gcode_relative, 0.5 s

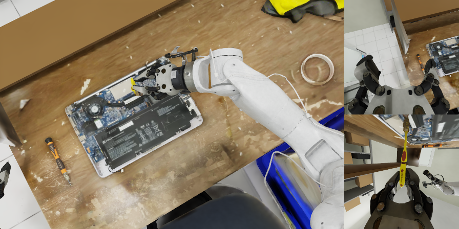R 494 -69 141, 43 77 -46, -89 45 -8, 14. L 465 352 220, 82 -20 -54, -25 -97 -1, 120. Camera 212 -17 1142, 16 -9 -98, -48 -88 0

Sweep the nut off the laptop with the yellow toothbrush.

T1 G91 G1 X-22.2 Y-101.2 Z0.5 A0.0 B-0.1 C-0.1 S0.0
